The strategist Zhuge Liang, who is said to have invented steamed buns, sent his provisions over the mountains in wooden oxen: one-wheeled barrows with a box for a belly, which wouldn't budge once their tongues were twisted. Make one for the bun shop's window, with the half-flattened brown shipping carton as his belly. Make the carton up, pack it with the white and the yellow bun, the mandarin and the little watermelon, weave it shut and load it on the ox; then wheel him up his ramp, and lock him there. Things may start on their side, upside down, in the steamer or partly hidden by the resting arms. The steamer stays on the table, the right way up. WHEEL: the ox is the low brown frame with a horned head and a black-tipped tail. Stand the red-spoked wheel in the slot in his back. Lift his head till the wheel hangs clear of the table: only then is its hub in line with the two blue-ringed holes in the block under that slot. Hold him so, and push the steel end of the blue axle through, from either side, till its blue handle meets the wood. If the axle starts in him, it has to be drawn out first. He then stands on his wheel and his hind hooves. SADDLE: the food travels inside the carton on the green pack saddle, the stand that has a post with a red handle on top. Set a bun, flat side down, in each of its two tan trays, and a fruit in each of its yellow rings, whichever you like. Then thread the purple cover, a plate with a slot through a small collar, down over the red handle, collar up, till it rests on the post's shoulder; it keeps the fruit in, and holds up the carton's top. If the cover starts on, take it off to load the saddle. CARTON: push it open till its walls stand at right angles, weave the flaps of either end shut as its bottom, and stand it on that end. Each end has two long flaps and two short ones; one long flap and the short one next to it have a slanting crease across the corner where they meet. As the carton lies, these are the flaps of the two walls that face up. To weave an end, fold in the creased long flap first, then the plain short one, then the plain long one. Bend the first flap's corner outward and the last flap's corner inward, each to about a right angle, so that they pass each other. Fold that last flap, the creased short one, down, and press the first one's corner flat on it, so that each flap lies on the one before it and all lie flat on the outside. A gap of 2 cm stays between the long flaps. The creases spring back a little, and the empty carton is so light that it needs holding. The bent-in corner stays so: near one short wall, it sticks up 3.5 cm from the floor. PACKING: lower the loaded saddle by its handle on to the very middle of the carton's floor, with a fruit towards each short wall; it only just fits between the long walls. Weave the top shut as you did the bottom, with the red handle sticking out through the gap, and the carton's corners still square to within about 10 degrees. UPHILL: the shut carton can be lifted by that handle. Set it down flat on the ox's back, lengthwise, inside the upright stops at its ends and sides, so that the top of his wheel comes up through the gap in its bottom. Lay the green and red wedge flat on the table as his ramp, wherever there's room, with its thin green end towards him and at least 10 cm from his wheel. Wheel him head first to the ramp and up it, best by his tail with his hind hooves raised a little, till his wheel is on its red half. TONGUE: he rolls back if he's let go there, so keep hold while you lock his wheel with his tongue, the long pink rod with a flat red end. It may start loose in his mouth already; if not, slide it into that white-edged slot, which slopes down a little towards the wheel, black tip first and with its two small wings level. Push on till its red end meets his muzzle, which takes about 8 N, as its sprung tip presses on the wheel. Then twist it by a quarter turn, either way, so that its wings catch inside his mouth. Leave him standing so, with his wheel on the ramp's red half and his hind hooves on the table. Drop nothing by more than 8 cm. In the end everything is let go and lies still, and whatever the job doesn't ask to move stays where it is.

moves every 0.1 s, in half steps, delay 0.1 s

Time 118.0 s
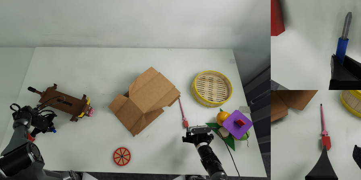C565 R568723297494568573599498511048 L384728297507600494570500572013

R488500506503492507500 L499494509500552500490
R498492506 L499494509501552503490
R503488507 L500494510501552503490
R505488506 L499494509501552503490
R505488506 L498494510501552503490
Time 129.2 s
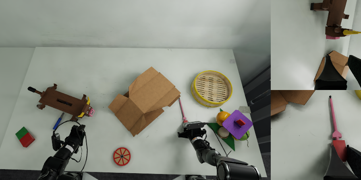C565 R567734305491566574599501512021 L433707293516566574514425564036

L502494501
L499494502
L499494502
L499494502
L502494501
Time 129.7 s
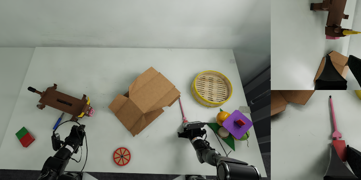C565 R567734305491566574599501512021 L433707293516566574515425564036

L502494501
L502494501
L499494502
L499494502
L499494502
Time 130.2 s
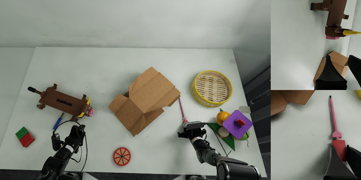C565 R567734305491566574599501512021 L433707293516566574514425564036

L502494501
L502494501
L499494502
L499494502
L499494502
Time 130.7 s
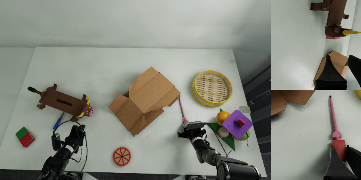C565 R567734305491566574599501512021 L433707293516566574514425564036

L502494501
L502494501
R501486498 L499494502
R502472497 L499494502
R505446496 L499494502
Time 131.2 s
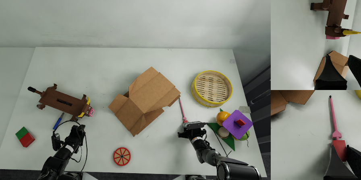C565 R567734303491568573599501512021 L433707293516566574514425564036

R507426500 L502494501
R510410507511502495490 L502494501
R511398515518502491490 L499494502
R510398517522504489490 L499494502
R507398515524506487490 L499494502
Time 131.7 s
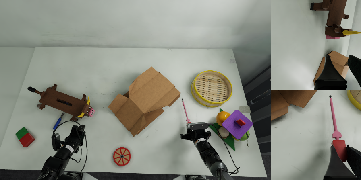C565 R569723300495569572599496510021 L433707293516566574514425564036

R504406515524506490490 L502494501
R504412515522506493490 L502494501
R503412514520508499490 L499494502
R502406511519508501490 L499494502
R503396509517510507490 L499494502
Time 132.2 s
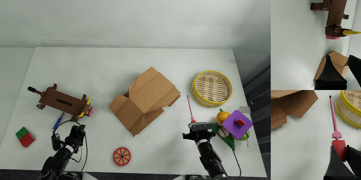C565 R571711299505565576599489503021 L433707293516566574514425564036

R504388508515510510490 L502494501
R501392506511508515490 L502494501
R497398505510506517490 L499494502
R479414505510496514490 L499494502
R462426505510488510490 L499494502
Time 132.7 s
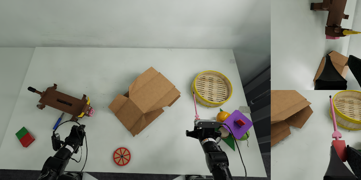C565 R571698298503567574600498497021 L433707293516566574514425564036

R437440507511478505490 L502494501
R419446507513470502490 L502494501
R433450509513476502490 L499494502
R432452511514474500490 L499494502
R424454511514472500490 L499494502
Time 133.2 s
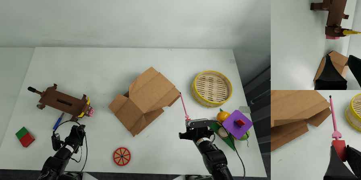C565 R558695296489568572599500515021 L433707293516566574514425564036

R422456511513470502490 L502494501
R417458511512470504490 L502494501
R412460512512468504490 L499494502
R413460510512468504490 L499494502
R412460512512468504490 L499494502
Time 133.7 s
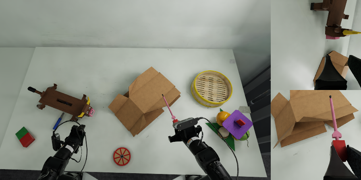C565 R541694295474570567593499537021 L433707293516566574514425564036

R408456514512466504490 L502494501
R409454512513468506490 L502494501
R406454513513466509490 L499494502
R402456512512466508490 L499494502
R406454513513466509490 L499494502
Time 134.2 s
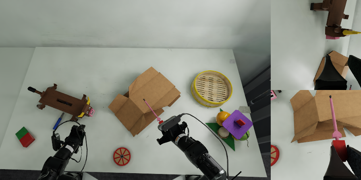C565 R525695294462573557582499557021 L433707293516566574515425564036

R403454513513466509490 L502494501
R402458512510466510490 L499494502
R422458514512474511490 L499494502
R434464518510478510490 L499494502
R442470521512482508490 L499494502
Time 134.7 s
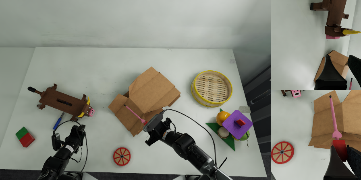C565 R510695293451574545568500574021 L433707293516566574514425564036

R434486525510478507490 L501494503
R429502529507474507490 L499494502
R423510534507472507490 L499494502
R421514537509472508490 L499494502
R424512540512474511490 L499494502
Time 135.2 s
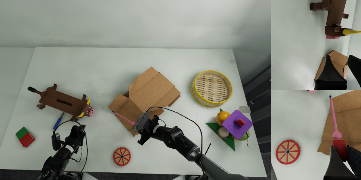C565 R498704294444577530551504586021 L433707293517566573515425564036

R424514542514476512490 L499494502
R426514544516478511490 L499494502
R433508544518482513490 L502496501
R451494539518490510490
R461490536516494509490
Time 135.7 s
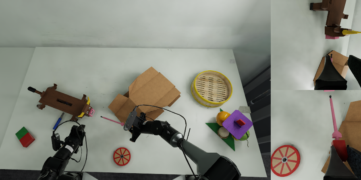C565 R486714297437575520535505593021 L433706293516565574513424564036

R464490534514498507490
R467492533514500507490
R470488533514502507490
R474482531514502507490
R477480530514502507490
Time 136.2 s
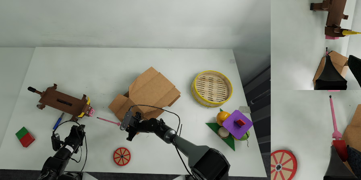C565 R481719299436574519533504594021 L433706293516565574513424564036

R480480530513504506490
R480482530513504506490
R480482530511504505490
R481478531512504504490
R485474529512504504490
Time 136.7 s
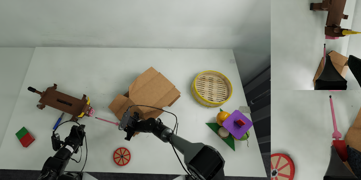C565 R479722300435574519532504595021 L433706293516565574513424564036

R489470526511504505490
R490470525511504505490
R490470525511504505490
R492470526511506505490
R492468526511506505490
R491468523511504505490
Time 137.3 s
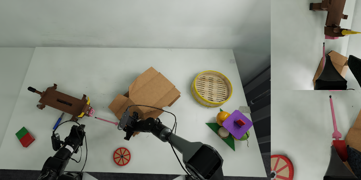C565 R478722300435574519532504595021 L433706293516565574513424564036

R491468523511504505490
R491468523511504505490
R491468523511504505490
R491468523511504505490
R493468524511504505490
R493468524511504505490
R493468524511504505490
R492468526512504504490
R490468525512504504490
R494472520511504505490
R496476517509504504490
R495476514508504503490
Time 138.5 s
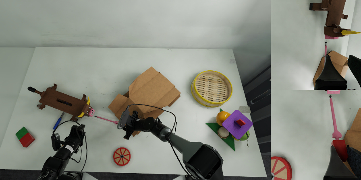C565 R478721301435573521533502594021 L433706293516565574513424564036

R496478512508504503490
R496478512507502505490
R496478512507502505490
R496478512505502503490
R496480512506504502490
